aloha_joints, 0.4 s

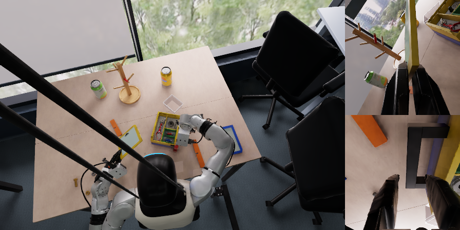R joints -99 -59 89 10 -5 -29 72, 311 -129 82, 13 -5 -99, 31 95 -1, 30. L joints 35 36 36 -55 -7 -1 -32, 209 169 178, 88 -46 -13, -38 -52 -76, 4. Camera -87 -39 1041, 46 -3 -89, -11 -99 -2
[0.610, 0.623, 0.636, -0.968, -0.124, -0.020, -0.550, 0.05, -1.724, -1.029, 1.558, 0.166, -0.090, -0.506, 1.262, 0.37]

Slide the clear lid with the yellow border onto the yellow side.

[0.311, 0.643, 0.269, -0.545, 0.600, -0.746, -0.215, 0.00, -1.724, -1.029, 1.558, 0.166, -0.090, -0.506, 1.262, 0.36]
